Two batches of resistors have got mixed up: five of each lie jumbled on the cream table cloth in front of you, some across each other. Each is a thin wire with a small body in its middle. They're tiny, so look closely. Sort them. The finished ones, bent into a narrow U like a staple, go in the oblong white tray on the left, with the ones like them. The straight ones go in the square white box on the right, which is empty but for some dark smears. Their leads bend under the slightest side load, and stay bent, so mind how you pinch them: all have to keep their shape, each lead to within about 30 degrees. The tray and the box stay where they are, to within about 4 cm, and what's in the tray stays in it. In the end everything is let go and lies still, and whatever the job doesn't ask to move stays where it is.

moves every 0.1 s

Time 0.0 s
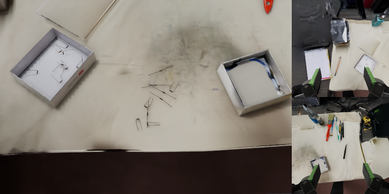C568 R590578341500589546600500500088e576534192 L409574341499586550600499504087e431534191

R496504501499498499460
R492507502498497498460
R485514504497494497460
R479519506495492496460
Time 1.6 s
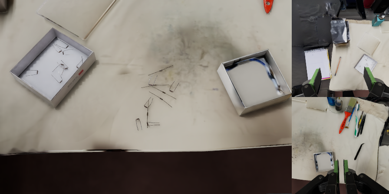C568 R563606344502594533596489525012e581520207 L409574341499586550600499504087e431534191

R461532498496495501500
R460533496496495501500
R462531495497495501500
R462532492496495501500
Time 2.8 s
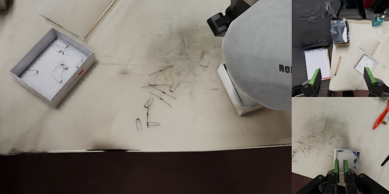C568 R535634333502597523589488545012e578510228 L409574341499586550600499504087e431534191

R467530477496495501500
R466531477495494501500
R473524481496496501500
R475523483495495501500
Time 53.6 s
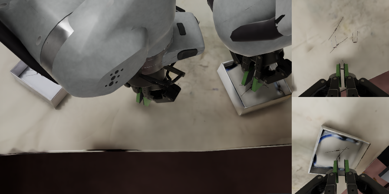C568 R548663322509597477567477429016e570508268 L496664317501600498586498449009e442510269

R494485503 L453478516502504501490
R487484505 L450484516502504501490
R482484506 L447487517501504501490
R484488506 L459490512501503501490
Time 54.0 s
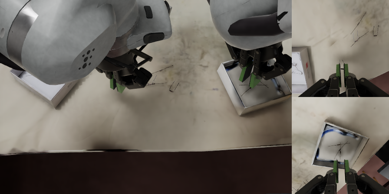C568 R546659322508597477568478430016e570507264 L483661322500600498584499446009e438508263

R476492509501501499500 L459491513500503501490
R469497512501503499500 L458491513500504500490
R461499514501504498500 L453490516500505500490
R468501512500504498500 L461491512500504500490
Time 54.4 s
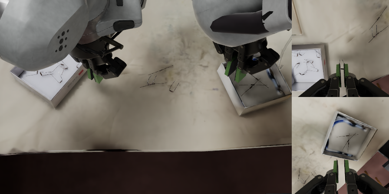C568 R538656324507598480568480429016e570507263 L473660326500600497583499444009e435507263

R464506514500505498500 L463492510501503500490
R461510516500506498500 L465493509501504500490
R454513519501507498500 L462494510501505501490
R461514517500506499500 L468494508501504501490
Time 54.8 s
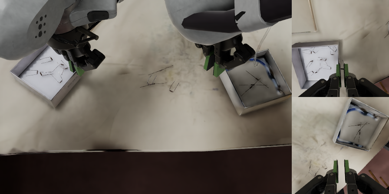C568 R528655326507598482566482427016e567507266 L465660330500600497582498443009e433507263

R458517518501506499500 L467494509500505501490
R457519519502507499500 L466495509500506501490
R463518517502507499500 L470495508500506501490
R463518517502507499500 L470495508500506502490
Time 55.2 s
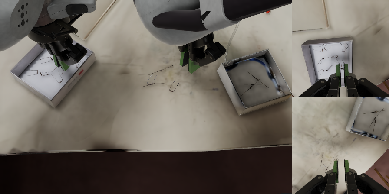C568 R517656329506599484563484424016e563509270 L457660333501600496580497441009e432507264

R465518517503508499500 L471496508500506502490
R468521517504509500500 L472497508500507502490
R472523515504509500500 L473498509499508501490
R479526513504509499500 L477500508499508501490
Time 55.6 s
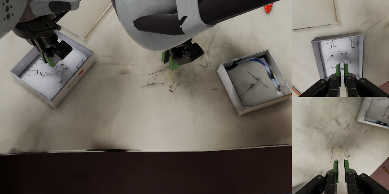C568 R509658331503599488557488419016e560510274 L451660335500600496578497437009e431507265

R485528511505509499500 L480503507499508501490
R489528510505508499500 L485506506498508501490
R493527509505508499500 L488509506498508501490
R497525507505508499500 L490510506498508501490
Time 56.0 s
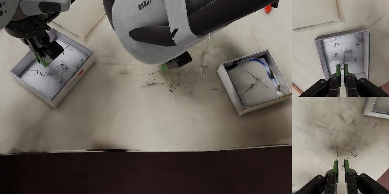C568 R506662332501600491552492415016e558512277 L448661335500600495575497434009e430507266

R500524506506508498500 L492511506498507501490
R501522505506507498500 L492511506499507501490
R501520504506507499500 L493510506500507501490
R501518504505507499500 L493509506500505501490
